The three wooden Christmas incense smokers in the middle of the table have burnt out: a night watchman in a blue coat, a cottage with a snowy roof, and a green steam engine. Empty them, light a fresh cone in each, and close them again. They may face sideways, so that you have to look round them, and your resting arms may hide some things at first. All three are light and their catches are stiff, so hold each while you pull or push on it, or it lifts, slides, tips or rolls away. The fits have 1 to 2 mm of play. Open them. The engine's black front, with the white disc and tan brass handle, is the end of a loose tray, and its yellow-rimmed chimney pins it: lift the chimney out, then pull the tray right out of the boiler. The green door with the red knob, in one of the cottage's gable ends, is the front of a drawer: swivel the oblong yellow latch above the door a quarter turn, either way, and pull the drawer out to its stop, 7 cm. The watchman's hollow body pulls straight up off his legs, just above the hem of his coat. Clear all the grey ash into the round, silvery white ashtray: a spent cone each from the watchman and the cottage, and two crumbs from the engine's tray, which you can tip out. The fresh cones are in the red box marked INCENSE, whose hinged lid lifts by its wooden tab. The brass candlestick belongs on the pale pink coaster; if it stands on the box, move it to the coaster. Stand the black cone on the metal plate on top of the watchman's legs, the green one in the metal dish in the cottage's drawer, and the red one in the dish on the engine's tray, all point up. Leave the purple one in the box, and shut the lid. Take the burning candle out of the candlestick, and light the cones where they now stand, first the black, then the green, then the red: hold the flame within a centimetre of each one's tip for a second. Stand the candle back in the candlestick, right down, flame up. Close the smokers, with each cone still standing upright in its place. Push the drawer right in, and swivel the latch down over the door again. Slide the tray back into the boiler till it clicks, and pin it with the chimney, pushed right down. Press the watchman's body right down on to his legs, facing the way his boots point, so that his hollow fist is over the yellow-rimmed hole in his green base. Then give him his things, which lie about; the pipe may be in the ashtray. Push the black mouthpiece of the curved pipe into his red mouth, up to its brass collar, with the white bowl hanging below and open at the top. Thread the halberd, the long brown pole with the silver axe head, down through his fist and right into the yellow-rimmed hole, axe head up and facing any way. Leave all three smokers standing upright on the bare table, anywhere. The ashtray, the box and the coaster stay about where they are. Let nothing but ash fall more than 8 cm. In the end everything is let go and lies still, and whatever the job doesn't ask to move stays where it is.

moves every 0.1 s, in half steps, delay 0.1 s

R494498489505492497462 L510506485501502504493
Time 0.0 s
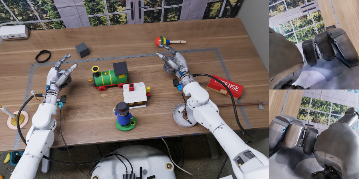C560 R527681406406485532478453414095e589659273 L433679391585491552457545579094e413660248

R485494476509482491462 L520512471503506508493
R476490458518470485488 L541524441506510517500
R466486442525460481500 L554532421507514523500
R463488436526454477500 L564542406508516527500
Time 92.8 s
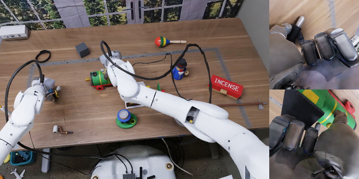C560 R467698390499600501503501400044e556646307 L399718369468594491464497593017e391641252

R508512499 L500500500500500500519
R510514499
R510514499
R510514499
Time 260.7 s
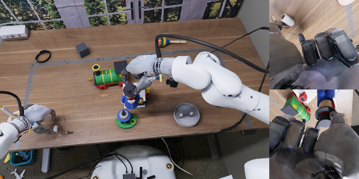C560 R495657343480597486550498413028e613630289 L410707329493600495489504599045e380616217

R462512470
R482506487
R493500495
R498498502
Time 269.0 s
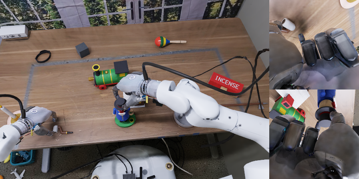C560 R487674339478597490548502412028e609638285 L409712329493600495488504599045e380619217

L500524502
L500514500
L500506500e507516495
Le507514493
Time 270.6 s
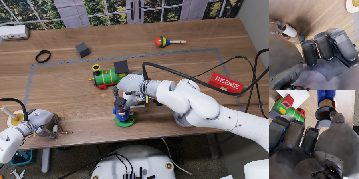C560 R487674339478597490548502412028e609638285 L409717329494600496488503599045e384627216

hold
hold
hold
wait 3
L503500496500500500460
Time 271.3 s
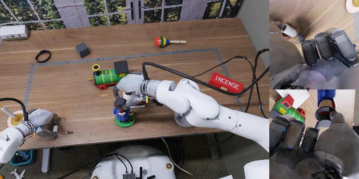C560 R487674339478597490548502412028e609638285 L409717329494600495488504599045e384627216

L505500495500500500460
L505502497500500500477
L502504498500500500477
L502502498500500500477
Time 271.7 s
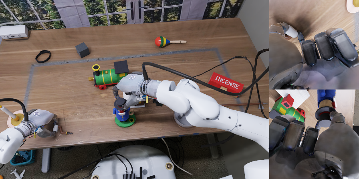C560 R487674339478597490548502412028e609638285 L409717329494600496488504599026e384627215

L503502496
L500502498
L500502498
L502502498
L502502498
L503504496
L503504496
L503502496
L501486496
L501470496
L507454497497494493490
L511446494492488489490
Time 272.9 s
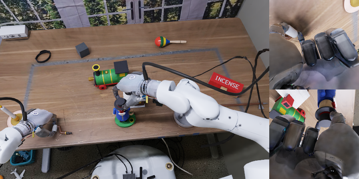C560 R487674339478597490548502412028e609638285 L410713328496600493486506599026e384626214

L518456487481476477490
L525466481475466466490
L527472480471462463490
L527472482471462463490
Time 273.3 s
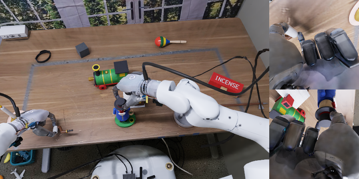C560 R487674339478597490548502412028e609638285 L414707323517596478471526592026e385627212

L533472485471460461490
L535472483471460461490
L547472483471460461490
L557472484471460461490
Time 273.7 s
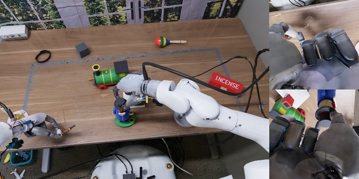C560 R487674339478597490548502412028e609638285 L421703318551580467458556571026e387632212

L575472485469462461490
L587474487469462461490
L609474490471462461490
L625474490471464461490
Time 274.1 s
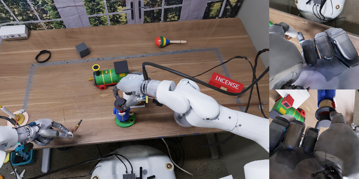C560 R487674339478597490548502412028e609638285 L436698314579554471460581542026e392640213

L635474492473466464490
L634474494473466464490
L638472494473466462490
L630474495473464466490e502506516
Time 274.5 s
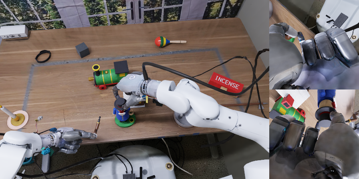C560 R487674339478597490548503412028e609638285 L462694312596525484477596516026e402652217

L620478493468460469490e511510506
L634474485461456462490
L624474482463460464490e532522489
L608474482466468469490e516508486
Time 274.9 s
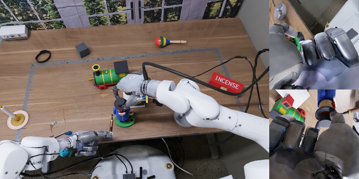C560 R487674339478597490548502412028e609638285 L477692312599510497490599505026e404654217

L567488482475478480490
L529504484485490492490
L505508495e496496497
Le492494503
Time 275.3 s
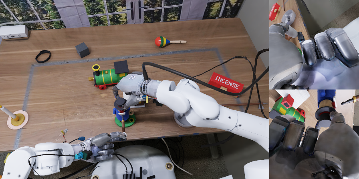C560 R487674339478597490548502412028e609638285 L488689310600499508502600492026e407656216

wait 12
R500502500
hold
hold
hold
hold
R500500500
L499498504496502499490
L499496510492504499490
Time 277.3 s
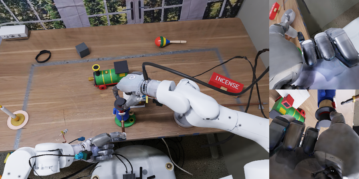C560 R487674339478597490548503413028e609638285 L488689310600498508503599490026e404654217

L496498516494506501490e453472548
L495498518494506501490e447464547
L495502507
L495504505
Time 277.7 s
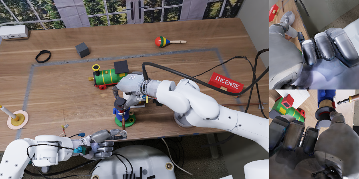C560 R487674339478597490548503413028e609638285 L488689312600498505503599486026e399651223

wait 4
R500502500
hold
R500500500
hold
L498502500
L494504501500500498490
L496502501e483484504
